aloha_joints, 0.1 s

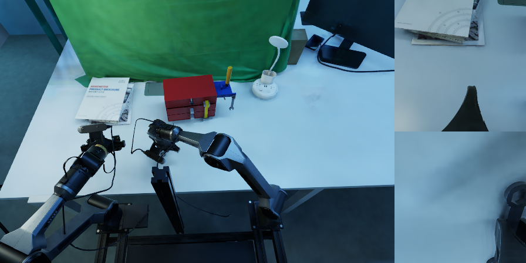R joints 60 135 -109 -12 64 -88, 285 104 15, 18 -3 -98, 49 87 6, 12. L joints -23 40 -27 36 39 -45, 233 299 190, 76 9 -65, 12 -99 -1, 60. Camera -199 -25 914, 54 -1 -84, -2 -100 0
[-0.409, 0.701, -0.476, 0.622, 0.673, -0.787, 0.60, 1.042, 2.359, -1.908, -0.204, 1.122, -1.528, 0.12]

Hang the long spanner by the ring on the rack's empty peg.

[-0.416, 0.697, -0.483, 0.625, 0.685, -0.789, 0.60, 1.011, 2.205, -1.716, -0.192, 0.981, -1.468, 0.00]
